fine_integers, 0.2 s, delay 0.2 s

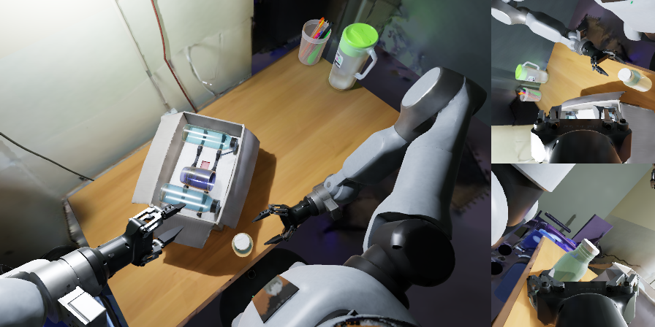R 204 -89 156, 22 96 -14, 75 -7 66, 92. L 311 50 434, 8 -77 -64, -39 56 -73, 57. Camera 147 11 963, 30 -25 -92, -63 -77 0
20390,-8910,15594,-10808,-18178,-17410,9187,31132,5045,43373,6033,-26891,12906,5697

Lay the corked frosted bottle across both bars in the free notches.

19482,-8765,14779,-14217,-15988,-15997,9171,31136,5017,43393,6047,-26885,12900,5704
